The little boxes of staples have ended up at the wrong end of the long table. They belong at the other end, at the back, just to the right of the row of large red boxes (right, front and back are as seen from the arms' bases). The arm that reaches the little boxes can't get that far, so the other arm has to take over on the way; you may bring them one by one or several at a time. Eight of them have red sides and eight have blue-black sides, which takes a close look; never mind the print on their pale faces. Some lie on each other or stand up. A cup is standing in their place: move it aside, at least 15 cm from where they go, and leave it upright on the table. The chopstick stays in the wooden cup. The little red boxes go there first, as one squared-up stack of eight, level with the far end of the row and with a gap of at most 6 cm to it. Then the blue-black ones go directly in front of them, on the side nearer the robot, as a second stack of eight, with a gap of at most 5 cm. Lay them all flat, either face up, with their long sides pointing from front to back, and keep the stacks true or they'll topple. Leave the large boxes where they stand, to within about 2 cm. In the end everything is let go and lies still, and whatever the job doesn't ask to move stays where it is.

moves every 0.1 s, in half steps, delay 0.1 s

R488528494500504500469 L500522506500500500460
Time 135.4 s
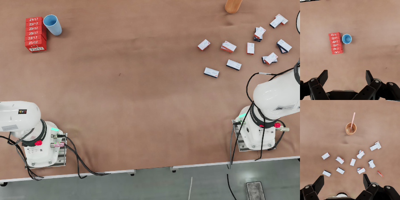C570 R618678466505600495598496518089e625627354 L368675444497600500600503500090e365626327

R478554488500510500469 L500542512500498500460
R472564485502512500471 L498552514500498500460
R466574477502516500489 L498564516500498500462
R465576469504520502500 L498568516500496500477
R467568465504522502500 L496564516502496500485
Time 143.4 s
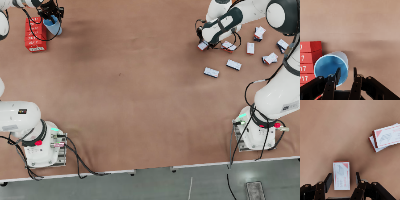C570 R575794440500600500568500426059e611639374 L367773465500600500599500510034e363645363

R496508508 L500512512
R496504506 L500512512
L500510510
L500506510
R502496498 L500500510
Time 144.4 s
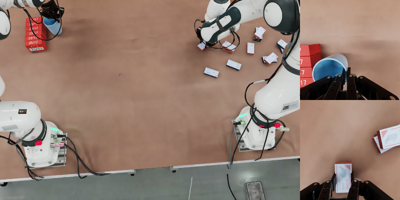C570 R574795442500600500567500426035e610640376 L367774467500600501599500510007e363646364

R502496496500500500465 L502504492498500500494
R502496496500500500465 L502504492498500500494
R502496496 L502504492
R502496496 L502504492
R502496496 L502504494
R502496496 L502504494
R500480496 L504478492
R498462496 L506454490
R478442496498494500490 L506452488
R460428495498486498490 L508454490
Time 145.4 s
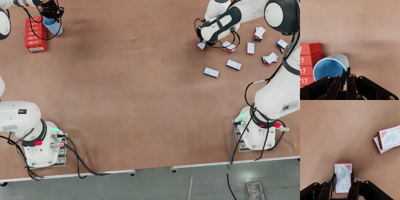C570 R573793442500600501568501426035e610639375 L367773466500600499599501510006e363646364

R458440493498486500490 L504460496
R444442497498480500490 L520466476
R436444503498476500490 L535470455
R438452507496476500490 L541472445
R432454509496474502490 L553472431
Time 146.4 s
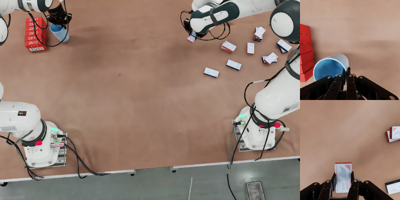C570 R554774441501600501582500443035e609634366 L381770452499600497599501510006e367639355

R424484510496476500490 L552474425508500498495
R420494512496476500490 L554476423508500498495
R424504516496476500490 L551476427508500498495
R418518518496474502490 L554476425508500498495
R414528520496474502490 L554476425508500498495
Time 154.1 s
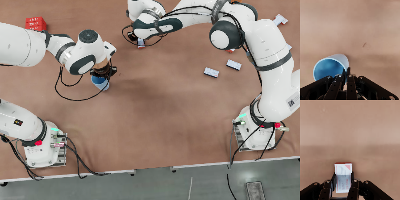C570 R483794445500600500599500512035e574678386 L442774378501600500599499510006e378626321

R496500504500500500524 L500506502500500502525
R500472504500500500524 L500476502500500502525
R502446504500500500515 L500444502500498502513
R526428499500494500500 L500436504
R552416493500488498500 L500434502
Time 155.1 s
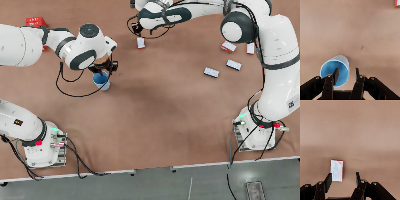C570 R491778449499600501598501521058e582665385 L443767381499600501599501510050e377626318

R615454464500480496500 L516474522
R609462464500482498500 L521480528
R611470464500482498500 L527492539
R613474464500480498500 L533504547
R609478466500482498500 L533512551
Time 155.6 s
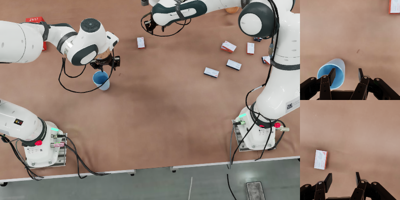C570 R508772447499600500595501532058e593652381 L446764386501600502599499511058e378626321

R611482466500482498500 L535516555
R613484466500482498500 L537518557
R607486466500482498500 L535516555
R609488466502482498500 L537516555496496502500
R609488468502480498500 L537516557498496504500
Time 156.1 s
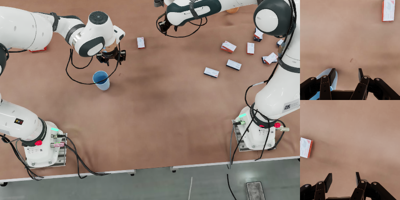C570 R526771446499600499591501542058e602644377 L452769397502600501600498509058e382630333

R605488468502482498500 L535514553498496504500
R607490468502482498500 L537514553498496504500
R609490468502482498500 L537514555
R605490468502482498500 L537512551
R607492468502482498500 L539512553
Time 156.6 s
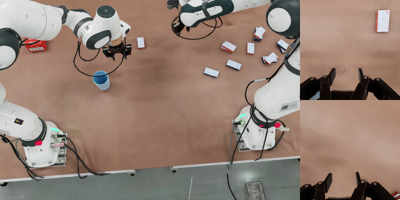C570 R543771445499600499585501552058e609638372 L458773407502600501599498511058e385636345

R609496468502482498500 L541514553
R603496468502482498500 L541512551
R605500468502482498500 L543512553
R605502468502482498500 L543512555
R601504468502482498500 L541510551500498506500
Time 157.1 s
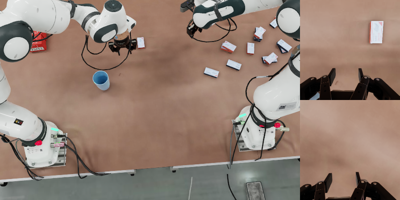C570 R560772443499600499579501561058e614634367 L464778418502600500599498511058e389643354

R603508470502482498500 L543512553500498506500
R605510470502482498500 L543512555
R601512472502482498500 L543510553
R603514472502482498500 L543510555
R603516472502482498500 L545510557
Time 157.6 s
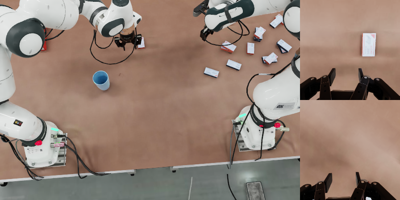C570 R575775442499600499572502569058e618632364 L469782427502600500599498511058e393650361

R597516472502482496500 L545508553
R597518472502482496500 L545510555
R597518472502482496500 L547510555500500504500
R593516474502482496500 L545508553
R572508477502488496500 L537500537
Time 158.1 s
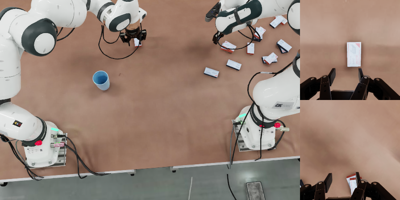C570 R593781441499600499564502577058e622632365 L476787438502600500599498513058e398661368

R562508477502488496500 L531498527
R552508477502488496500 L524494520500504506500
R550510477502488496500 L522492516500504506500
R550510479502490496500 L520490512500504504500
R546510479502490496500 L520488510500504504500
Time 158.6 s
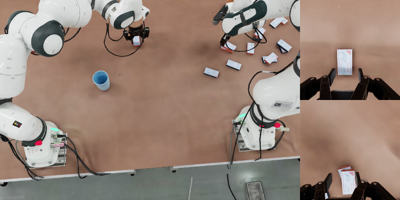C570 R602784440498600499560502580058e624632365 L479791444502600500599498515058e401668371

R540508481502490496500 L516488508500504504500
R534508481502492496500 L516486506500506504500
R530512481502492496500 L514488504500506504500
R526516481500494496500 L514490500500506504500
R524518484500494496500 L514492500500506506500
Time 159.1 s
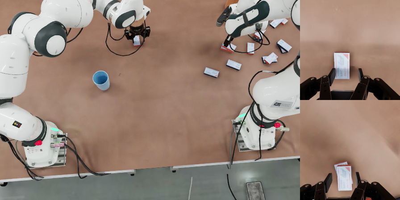C570 R606785439498600500558501582058e625632365 L480792446502600499599498515058e402671372

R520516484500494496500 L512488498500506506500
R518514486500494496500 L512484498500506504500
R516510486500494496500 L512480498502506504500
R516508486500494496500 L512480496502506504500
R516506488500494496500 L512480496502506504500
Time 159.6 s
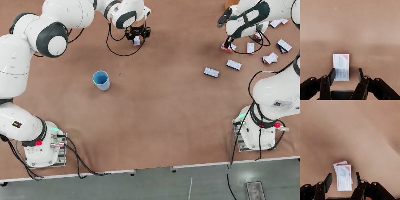C570 R607787439498600500558501582058e626632366 L481793446502600499599498515058e403672372

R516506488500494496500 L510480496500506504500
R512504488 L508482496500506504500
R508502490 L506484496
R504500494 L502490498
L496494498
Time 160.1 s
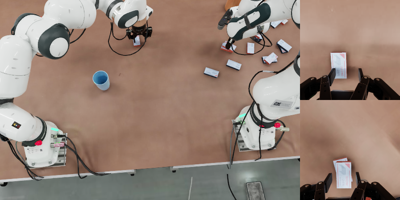C570 R609788437500600499555501583058e626632366 L482791446500600500599500512058e404672371

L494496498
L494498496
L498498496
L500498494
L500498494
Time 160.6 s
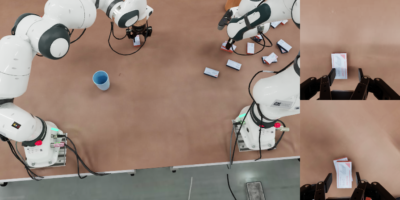C570 R609788437500600499555501583058e626632366 L482791446499600501599501512058e405672371

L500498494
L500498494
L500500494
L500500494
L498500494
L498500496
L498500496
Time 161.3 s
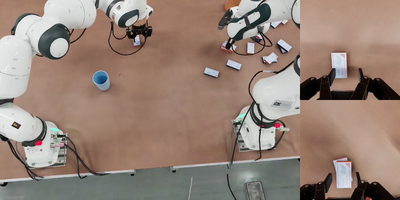C570 R609788437500600500555501583058e626632366 L482791446500600500599500512058e405672371

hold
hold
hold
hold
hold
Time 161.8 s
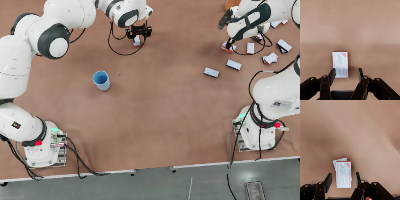C570 R609787437500600500556500583058e626632366 L482791445499600499599501512058e404671371

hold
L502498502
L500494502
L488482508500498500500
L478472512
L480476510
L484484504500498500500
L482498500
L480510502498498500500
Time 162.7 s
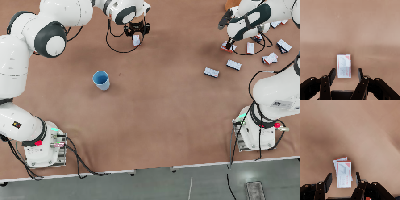C570 R609788437500600500556500583058e626632366 L479787448500600500599500514058e402669371

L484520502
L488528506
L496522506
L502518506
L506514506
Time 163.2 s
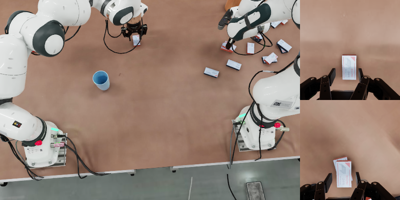C570 R609787437500600499556501583058e626632366 L476789447500600499599500514058e401668371

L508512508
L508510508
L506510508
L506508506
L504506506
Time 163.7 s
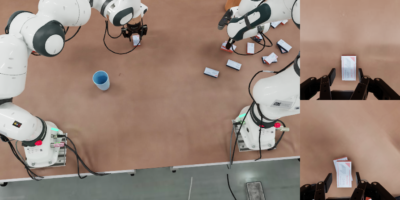C570 R609787437500600499556501583058e626632366 L476790447500600499599500514058e401669372

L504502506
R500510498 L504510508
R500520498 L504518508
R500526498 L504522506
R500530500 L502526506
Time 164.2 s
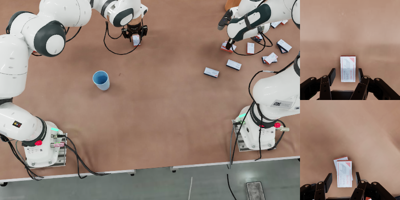C570 R609788436501600499556500583058e626632366 L476792447501600499599499514058e401670372

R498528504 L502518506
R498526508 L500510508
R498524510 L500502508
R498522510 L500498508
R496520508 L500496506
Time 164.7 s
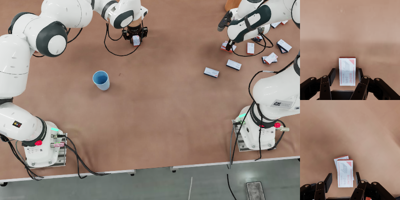C570 R609789436501600499556500583058e626632367 L476795447501600498599499515058e402672373

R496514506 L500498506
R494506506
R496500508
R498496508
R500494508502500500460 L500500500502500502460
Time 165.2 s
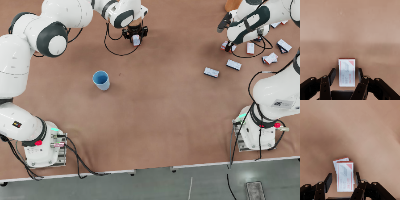C570 R609792436500600499556501583058e626634369 L477795448501600499599499514058e402672373

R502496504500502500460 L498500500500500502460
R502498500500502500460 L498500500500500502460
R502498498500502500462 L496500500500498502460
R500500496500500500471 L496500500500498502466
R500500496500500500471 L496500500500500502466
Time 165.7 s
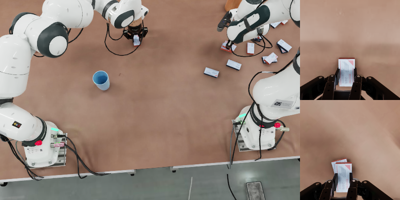C570 R609791437500600500556500583029e626634369 L477795448501600500599499514035e403672373

R500500496500500500471 L498500500500500502466
R500500496
R500500496
R500500496
R500500496
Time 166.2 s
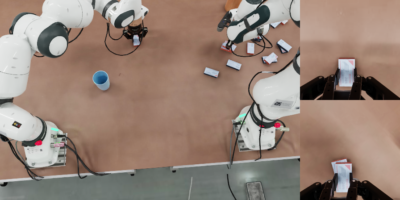C570 R609791437500600500556500583029e626633369 L477795448500600499599500514035e402672373

R496476496 L494478500
R490454496 L488454502
R454422497498510500490 L452422509
R420392498500518500490 L416396516
R402390500500522500490 L396394514
R398402500502522500490 L386406506
R404420498500520500490 L392422492
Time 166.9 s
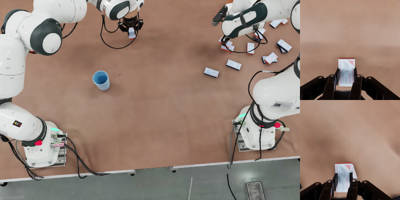C570 R599780437500600500562500579030e623630361 L469783454499600501599501515035e398666371

R428446499498516502490 L420446478496502496490
R428460501498516502490 L425458474494502494490
R420468504498518504490 L423464474494504494490
R406470504498518504490 L416466480494504492490
R416474504496514504490 L428470479494502492490
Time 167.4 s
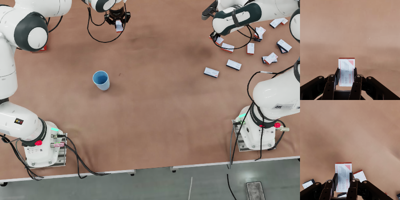C570 R584772437501600501570498571030e619628356 L452774458497600502599503515035e390657369

R412480504496514502490 L424472484496502492490
R408488506496516502490 L422476484496502492490
R398494508496518504490 L416478486496502492490
R412498510496514502490 L430482483496502490490
R412500512496512502490 L430486485498502490490
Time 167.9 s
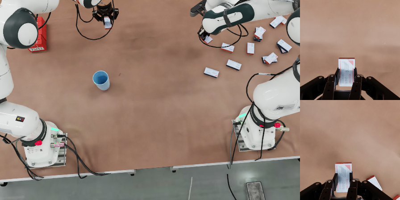C570 R569769436500600502577499564030e616629357 L437771461496600501599504515035e384652367

R408502514496514500490 L430488485498502490490
R400502514496514500490 L428490487498502492490
R412502514496512500490 L440490485500502492490
R410504514496512500490 L440492487500502492490
R408506514496514500490 L438494487500502490490
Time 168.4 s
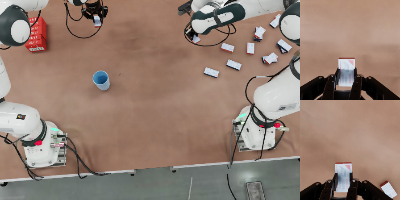C570 R553769437500600501583499556030e612632362 L423770463496600500599504514035e378650367

R400508514498516500490 L430494489500502490490
R412506512498512500490 L440494489500502490490
R410510512496512500490 L438496489500500492490
R410514514496514500490 L436498489500500492490
R404516518498516500490 L432500489500502492490
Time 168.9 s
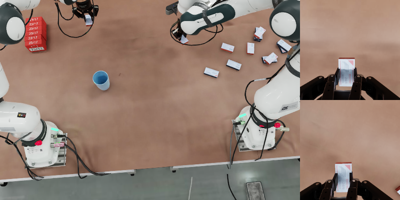C570 R538771437500600501588500548030e607636369 L411771466496600500599504514035e374649367

R416516518498512500490 L444498487500502490490
R414520516498512500490 L442502489500502490490
R412524516498514500490 L440504491500502490490
R404526518498516498490 L434508493502502492490
R416522516498512498490 L446506491502500492490
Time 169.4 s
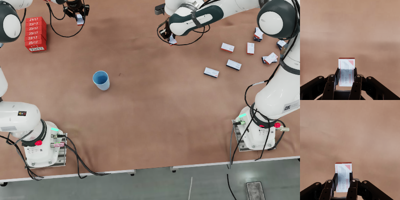C570 R523774437499600501592500539030e601642374 L398773468496600499599504513035e370649368

R414524516498512498490 L442512493502500490490
R412528516498514500490 L436518495500502490490
R412528518498514500490 L432522497500502490490
R408530516498514500490 L426530502502500490490
R404532516498514498490 L426534506502500490490
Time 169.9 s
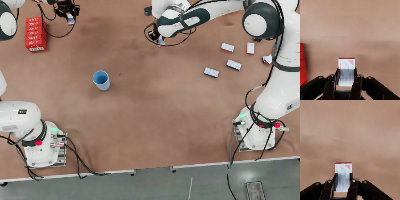C570 R509779438500600500595500531030e592650379 L384775470496600499599504513035e366650368

R406530516500514498490 L430534507502500490490
R402530516500514498490 L430534507502502490490
R400530516500516500490 L430534513502502490490
R404530518498516500490 L434530515502502490490
R410530518498514500490 L440530519502500490490
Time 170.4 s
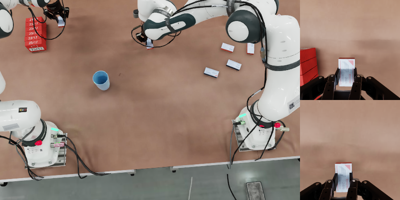C570 R493785438500600500598500521030e582661382 L368781472496600499599504513035e361653371

R420528518498512500490 L452530519502500490490
R430526515500510500490 L464528517502500490490
R438522515500508500490 L474524515504500490490
R454514513500506500490 L488516512504500490490
R468510511 L496516508504500490490
